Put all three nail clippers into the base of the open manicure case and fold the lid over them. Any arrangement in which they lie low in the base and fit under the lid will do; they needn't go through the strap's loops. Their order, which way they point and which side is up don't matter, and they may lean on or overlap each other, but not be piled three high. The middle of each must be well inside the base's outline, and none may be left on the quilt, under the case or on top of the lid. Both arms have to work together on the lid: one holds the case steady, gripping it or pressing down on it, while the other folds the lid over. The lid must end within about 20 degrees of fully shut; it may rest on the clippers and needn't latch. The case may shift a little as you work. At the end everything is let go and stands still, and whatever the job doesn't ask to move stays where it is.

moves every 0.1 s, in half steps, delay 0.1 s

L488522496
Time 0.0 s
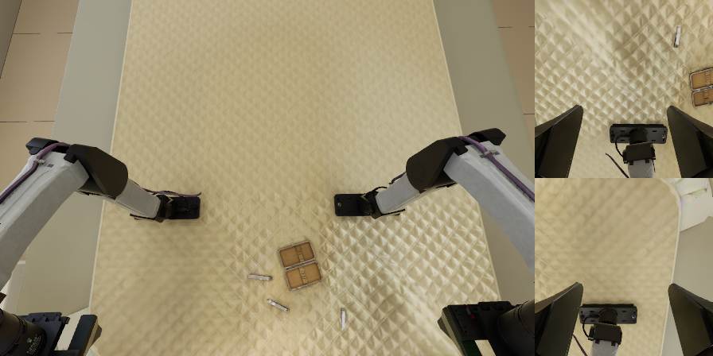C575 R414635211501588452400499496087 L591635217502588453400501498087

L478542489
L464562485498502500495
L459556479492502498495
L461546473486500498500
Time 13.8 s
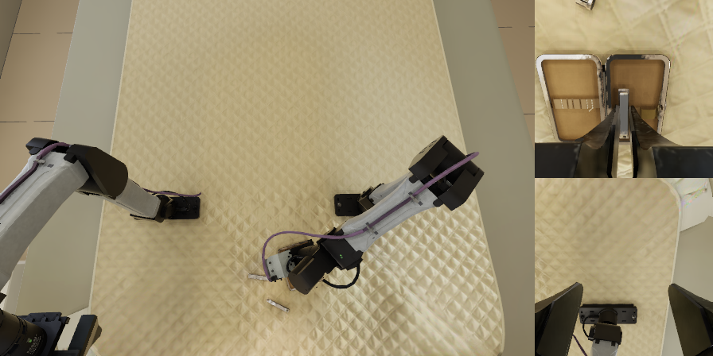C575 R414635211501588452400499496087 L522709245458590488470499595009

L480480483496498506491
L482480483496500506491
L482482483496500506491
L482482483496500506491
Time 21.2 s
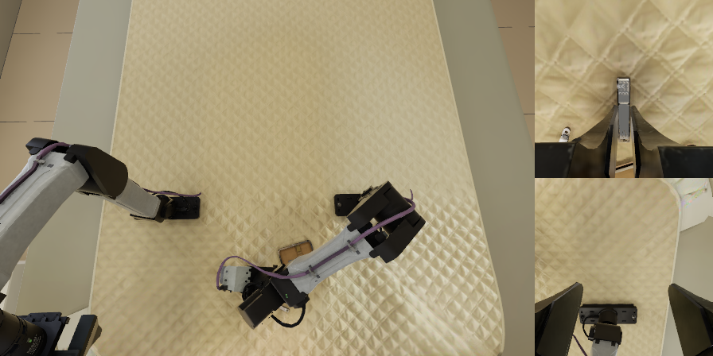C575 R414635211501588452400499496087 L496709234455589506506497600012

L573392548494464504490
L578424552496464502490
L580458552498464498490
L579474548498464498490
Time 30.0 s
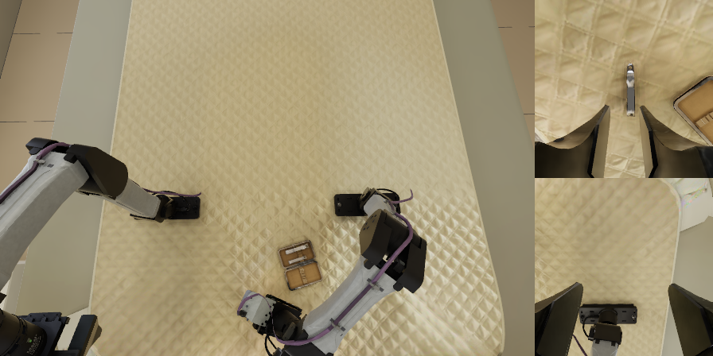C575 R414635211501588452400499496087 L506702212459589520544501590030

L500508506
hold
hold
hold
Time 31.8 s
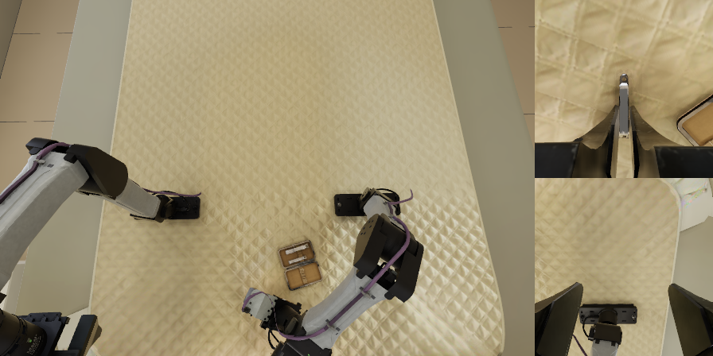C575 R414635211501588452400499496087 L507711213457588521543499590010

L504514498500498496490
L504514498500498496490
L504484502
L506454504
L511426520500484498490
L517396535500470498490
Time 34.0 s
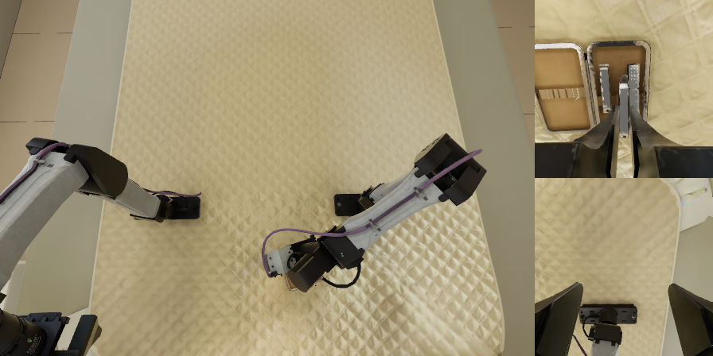C575 R414635211501588452400499496087 L523707250460591493471495596010

L483478479484494512490
L485480480484496512490
L487484482484496510490
L488484484486498508490
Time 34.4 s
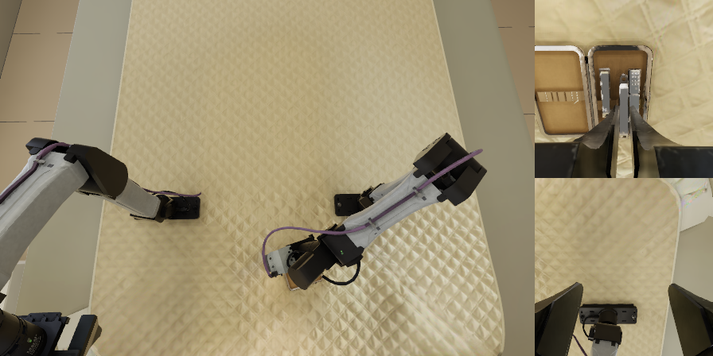C575 R414635211501588452400499496087 L522708249458590491470496595010

L492484486488498506490
L496482488488498504490
L496482490490498504490
L498482490490500504490
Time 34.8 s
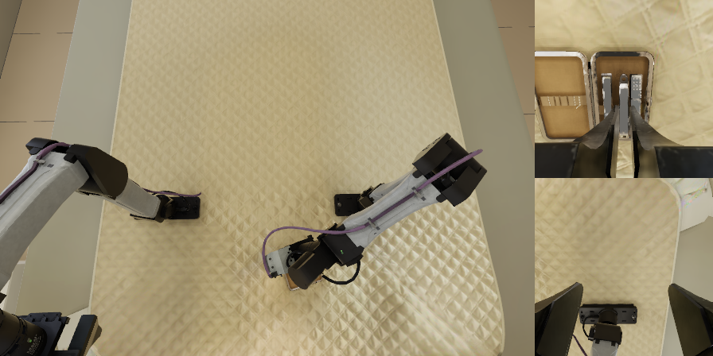C575 R414635211501588452400499496087 L521708248457589490469496595010

L498482490490500504490
L498482492490500504490
L496482492492500502490
L494484494494500504490
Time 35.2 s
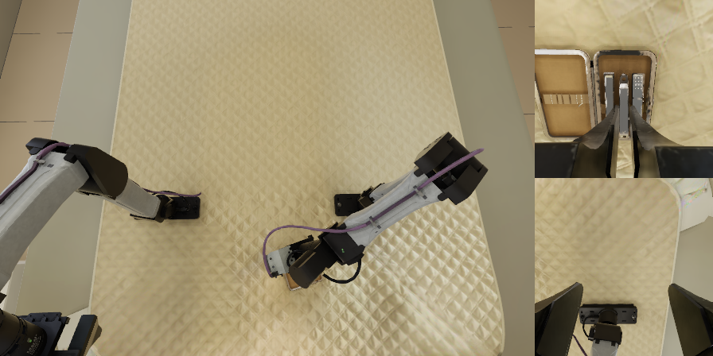C575 R414635211501588452400499496087 L522707248457589487469499595010

L494488494
L494490496
L496492498
L496494498
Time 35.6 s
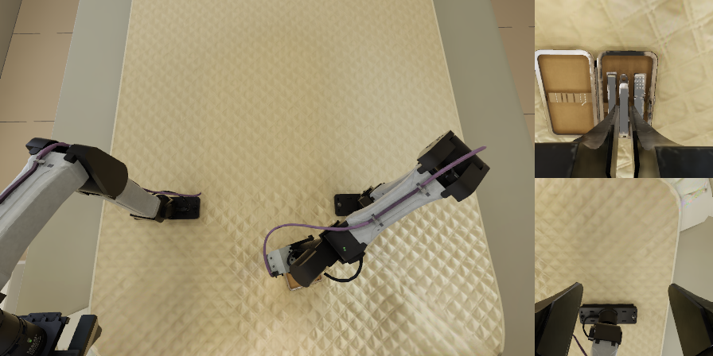C575 R414635211501588452400499496087 L522706247456589485469500595010

L496496498
L496496498
L496496498
L496496498
L496496498
L496496498
L496496500
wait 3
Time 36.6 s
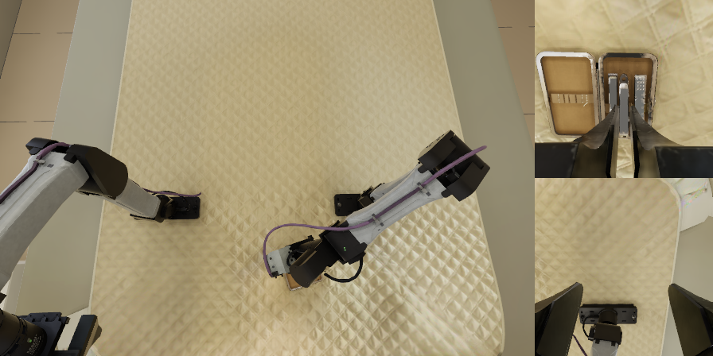C575 R414635211501588452400499496087 L521705247455588485469500595010

hold
R520512507500498496500 L504510504504500496490
R538524513500496494500 L508520506506500492490
R559538520498494488500 L510522508506500490490
R573536520492494486500 L510524508506500490490
R572528516488496484500 L510524508506500490490
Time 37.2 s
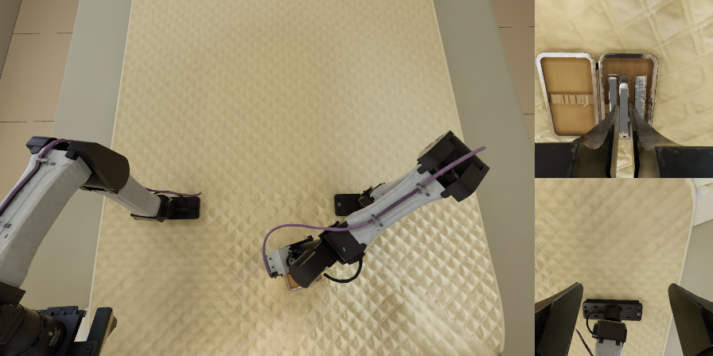C575 R421643215505590457400502492087 L521706247456589485469500595010

R576526510489496480491 L510520506506500492514
R580528508489496478491 L510518506504500492509
R586534511491494476494 L508516506504500494508
R566520506491496478500 L508516506504500494500
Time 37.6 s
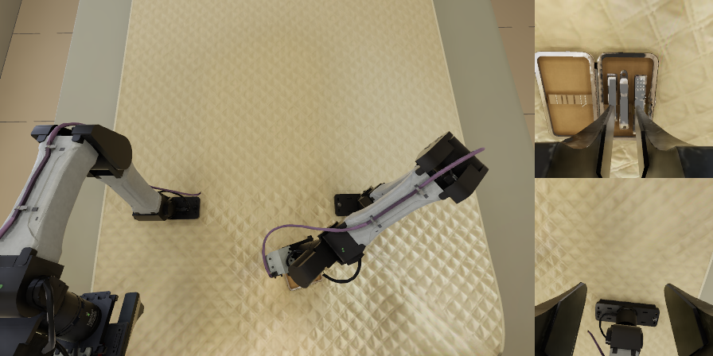C575 R430648218512589457401508488079 L521707247456589486469500595020

R566518504489498478483 L504500502500500500500
R572520504489496476483 L498484500496500506500
R586530515491492474489 L492468496492500512500
R568518508491496476500 L492466496492500512500
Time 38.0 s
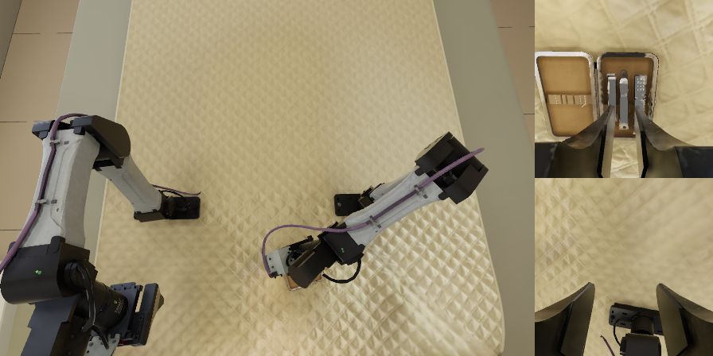C575 R440654222521588457402515484063 L521706247456589486469500595020

R568516506491496474482 L496460496494500510500
R574518504491496474482 L500460496
R588528513493492470489 L502454496502500502500
R570516508493494474500 L502462498
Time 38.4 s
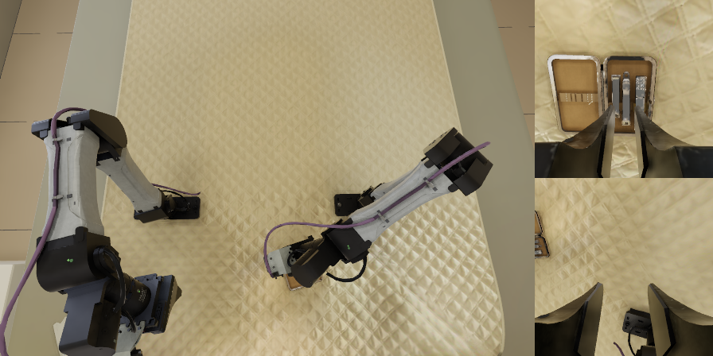C575 R452660226531585458405525479045 L520700246453586483469502595020

R570514506491496474481 L514466486512500504505
R576514506489496472482 L525470477520502509505
R590524515491492470489 L527466465526502511500
R570514506493494474500 L515478482522508509500
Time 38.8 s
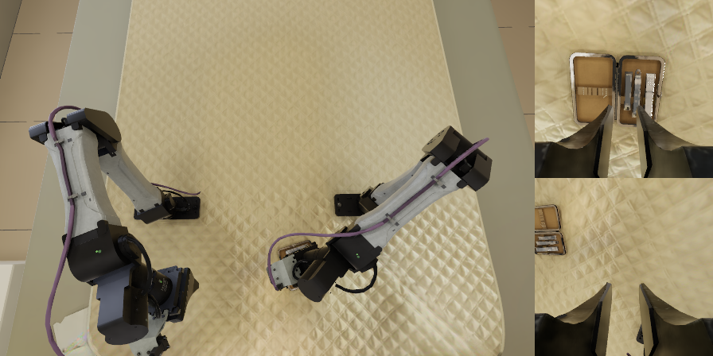C575 R461666229540582459409533475027 L522693239450585484464496593024

R572510502491496472482 L514498490526512509508
R578512504491494468482 L518512491532512511508
R592522515491490466489 L523512475534508515505
R572510508493494472500 L515506482526508513500
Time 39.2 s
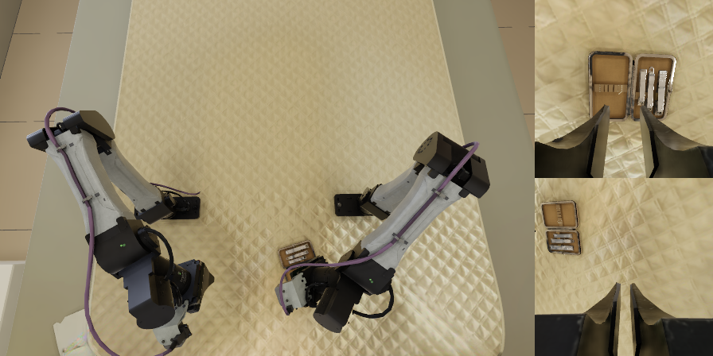C575 R471673233549578461413540471009 L526693232447584494463484592031

R576504502491496470491 L508510490526512517505
R582506502491494468491 L508518488527512519505
R592520513491492466500 L515528478531510521500
R572512506493494472500 L512522488526508517500
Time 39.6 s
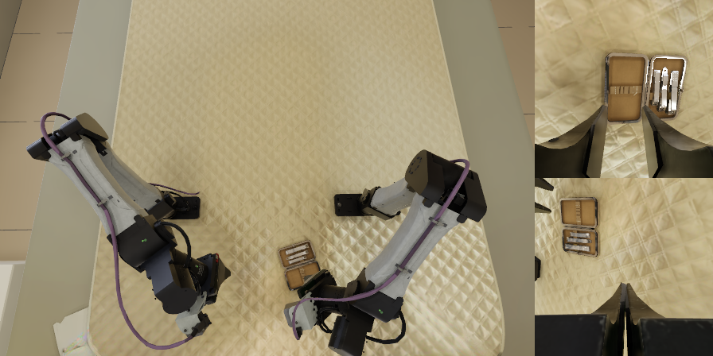C575 R481677236558572463419548467000 L528696226441581502465472590035

R574510502493496472500 L504526500523508519500
R582512500493496470500 L500532506521508519500
R592526511493492470500 L502546500523506521500
R572518504495496476500 L504538502520504517500
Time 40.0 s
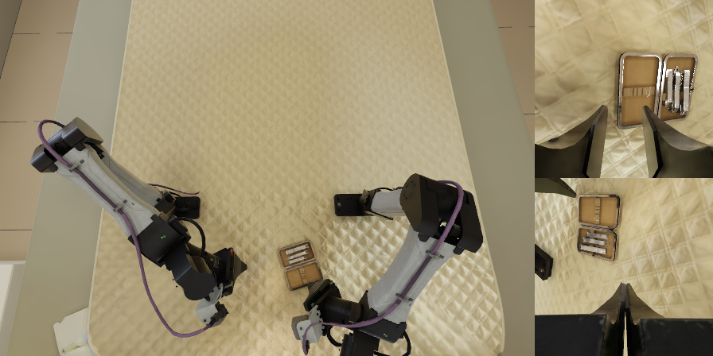C575 R490683240566567467425555463000 L530701223437577510468462587035

R572512498493498474500 L498528504512504514500
R578510498491498470500 L490520506504506512500
R586526507491496470500 L490524504502504510500
R566518502491500476500 L492524506504504508500
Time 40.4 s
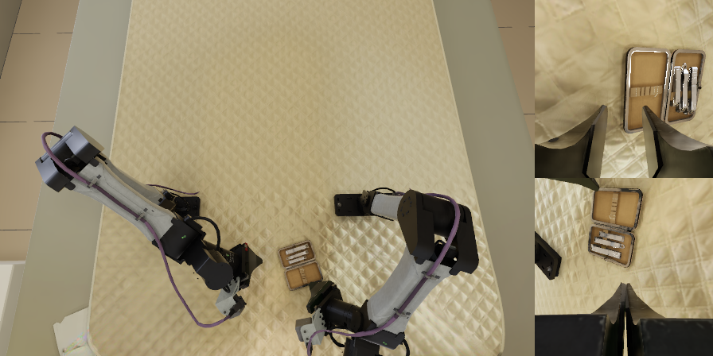C575 R500691243572563471431561461000 L531705223435575513470459586035

R560506494489502474500 L494520510506504508500
R556498488489504474500 L496514514506502508500
R554508492491502476500 L496510516506502508500
R544512495493502480500 L496510516506502508500
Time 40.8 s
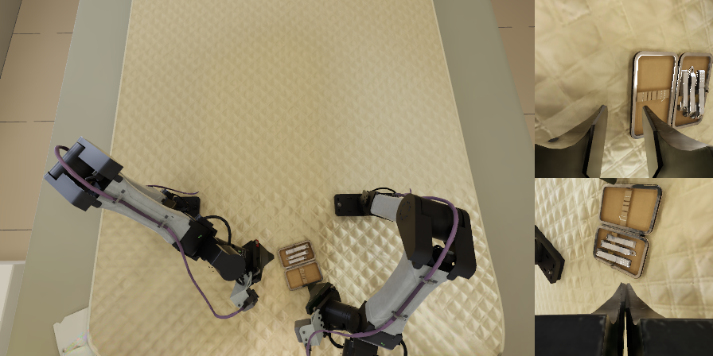C575 R507696245577558471436565459000 L530706222435575513470459586035

R538502493491502482500 L497510518508502506500
R530490491490502484500 L499510518508502504500
R524492491492504486500 L502510514506502502500
R516498490494504488500 L502506510
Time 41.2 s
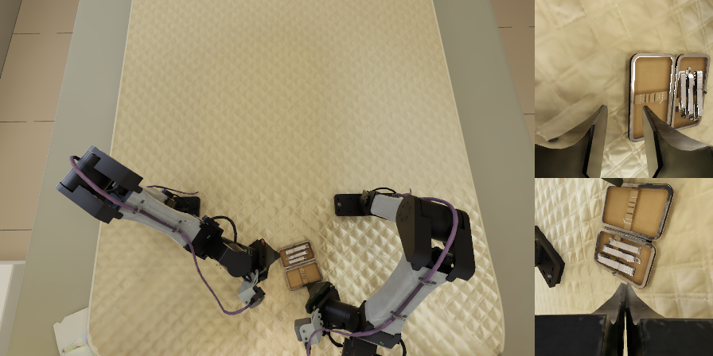C575 R510698245579554471439567457000 L529707223433573514472457586035

R512506494494504492500 L502502504
R510510496496504494500
R512510496496504492500
R510510494496504492500
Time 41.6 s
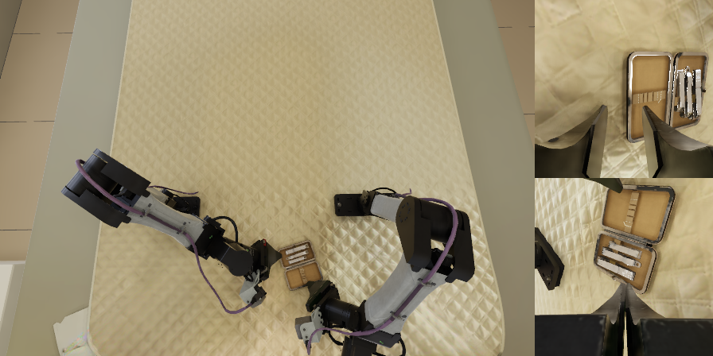C575 R511700245580553471440567457000 L530707223433572515473457586035

R508504494496504494500
R508496494494502492500
R508490494494502492500
R508492494494502494500
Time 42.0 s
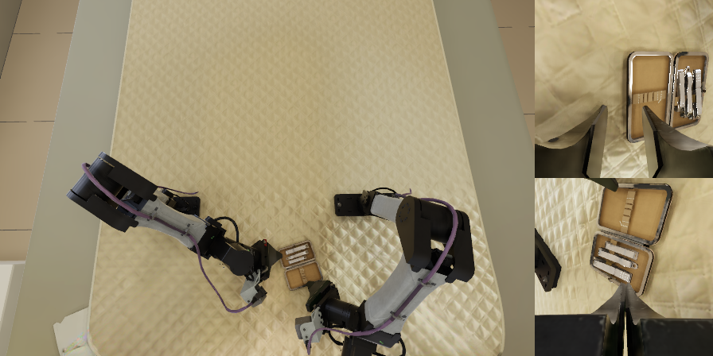C575 R512701245580552471440568457000 L530707223433572515473457586035

R504496496496502496500
R504496496496502496500
R504498498
hold
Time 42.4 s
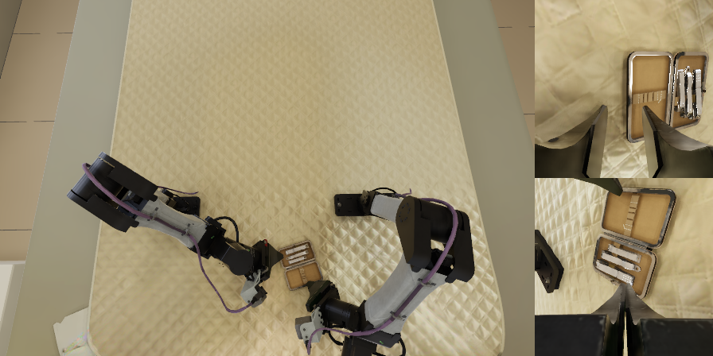C575 R512701244581551470441568457000 L530707223433572515473457586035

hold
hold
hold
hold
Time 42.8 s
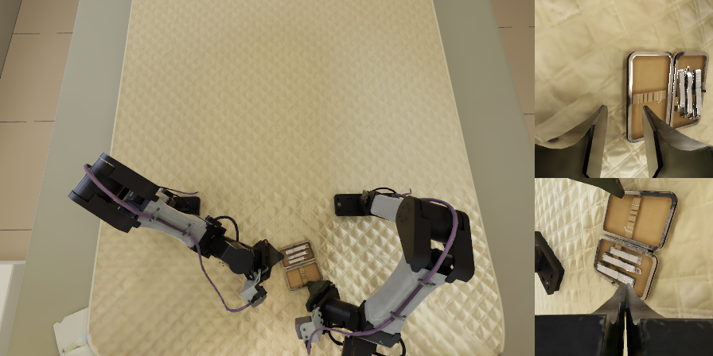C575 R513700244581550469441568456000 L530707223433572515473457586035

hold
R496516504 L502504502
R494532510 L506510502
R494540510 L506510502
R500532504 L504508502
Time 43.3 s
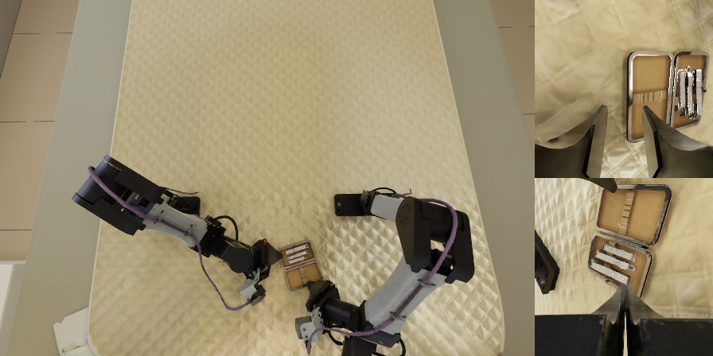C575 R511706246580552470439567457000 L530708223433572516473456586035

R508516496496502494500 L500506512
R508516494496500494500 L495506520
R502516498 L495506520
R498518498 L493502518
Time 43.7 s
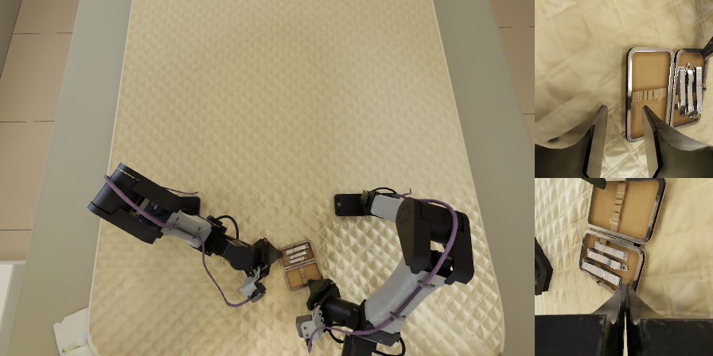C575 R513708245582549469442569457000 L530709225433572516472455585035

R494520500 L491502522
R492522502502500506500 L491500528
R490522502502500508500 L491500526
R488522504502500508500 L491500530
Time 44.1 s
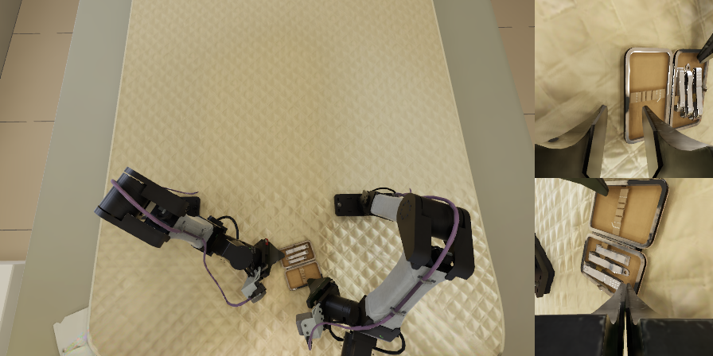C575 R513708245583546468444570456000 L530709226432572515473457586035

R488522504502500508500 L491500528
R488522504502500508500 L491500532
R488522504502500510500 L493500526
R486522504502500510500 L495500520
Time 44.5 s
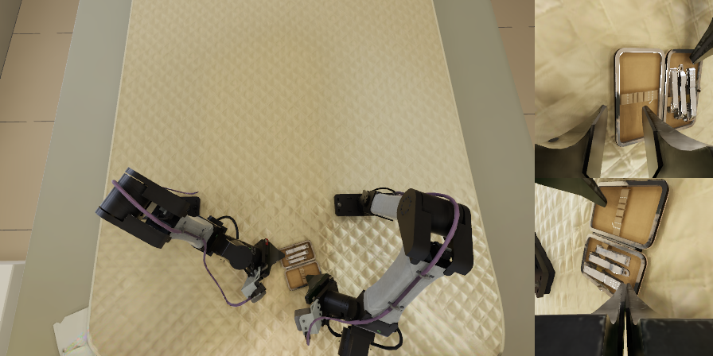C575 R514708245583546468444571456000 L529708228432572515473456586035

R488522504502500510500 L496500514
R488520504502500510500 L498500514
R488520504502500510500 L498500514
R488520504502500510500 L498500514
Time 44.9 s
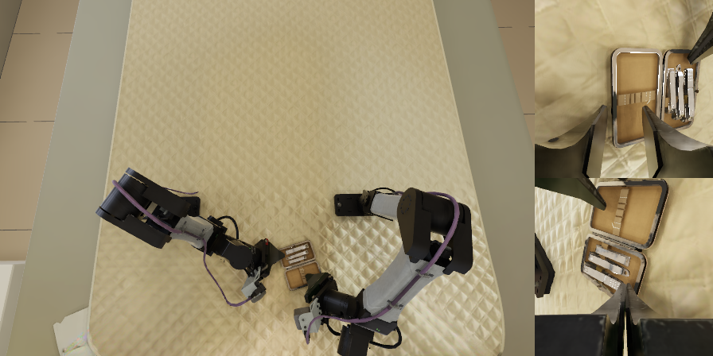C575 R514708245583546468444570456000 L529709228432572515473456586035

R488520504502500510500 L498500510
R488520504502500508500 L500500506
R490516502502500508500 L500500504
R490516502502500508500 L500498504
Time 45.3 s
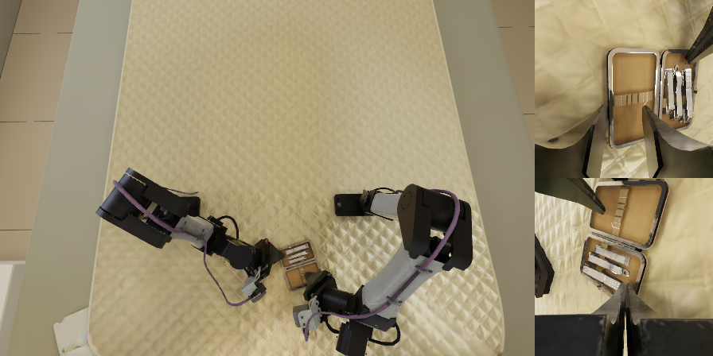C575 R514708245583546468444570456000 L528709229433572515472457586036

R490516502502500508500 L500498504
R490516502502500506500 L500498504
R490516502504500506500 L500498504
R490514502504500506500
